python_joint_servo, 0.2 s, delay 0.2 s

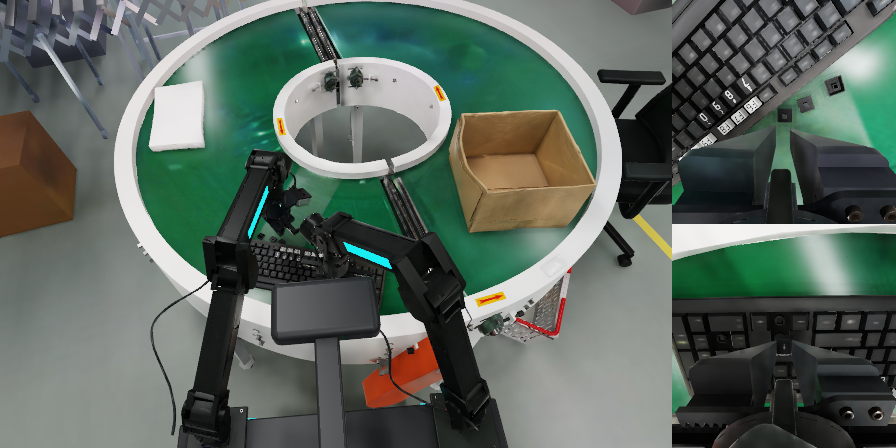R joints 39 120 86 -53 2 53, 318 -12 39, 5 1 -100, 27 96 2, 14. L joints -14 154 150 -90 1 40, 473 130 56, -6 1 -100, 81 59 -4, 10. Camera -143 -8 961, 57 -1 -82, -6 -100 -3
right.servo_j([0.685, 2.088, 1.505, -0.932, 0.043, 0.929])
right.gripper.move(0.014)
left.servo_j([-0.249, 2.682, 2.616, -1.568, 0.022, 0.691])
left.gripper.move(0.010)

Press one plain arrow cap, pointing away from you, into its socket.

right.servo_j([0.683, 2.092, 1.506, -0.944, 0.054, 0.928])
right.gripper.move(0.011)
left.servo_j([-0.248, 2.692, 2.624, -1.586, 0.012, 0.695])
left.gripper.move(0.009)
